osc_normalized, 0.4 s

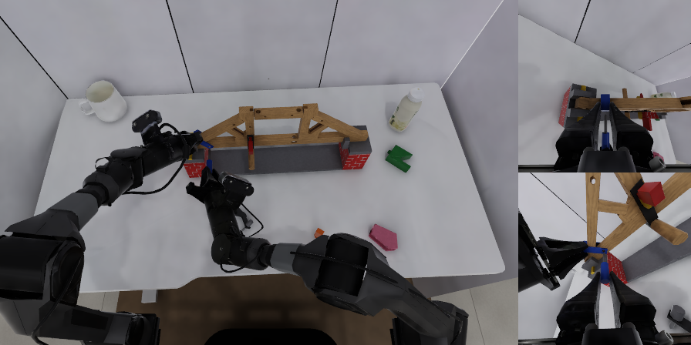R 345 159 118, 92 31 -25, 4 -70 -72, 14. L 416 196 158, 67 -41 -62, 5 -81 59, 14. Camera -5 23 834, 44 2 -90, 1 -100 -2

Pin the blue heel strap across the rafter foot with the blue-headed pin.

[0.011, 0.003, 0.000, 0.000, 0.000, 0.005, 1.00, 0.000, 0.000, 0.000, 0.000, 0.000, 0.000, 1.00]
